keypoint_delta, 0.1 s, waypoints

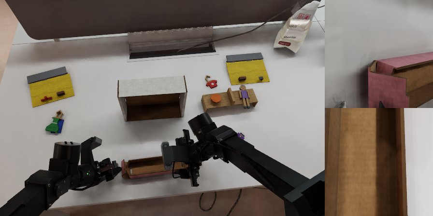R 39 744 220, -56 83 -5, -9 -1 100, 53. L -148 719 193, 57 75 33, 77 -63 10, 24. Camera 756, 0 87 50, 100 0 0

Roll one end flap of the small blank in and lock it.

R497502497495498537501499455 L520502501503498501496503500
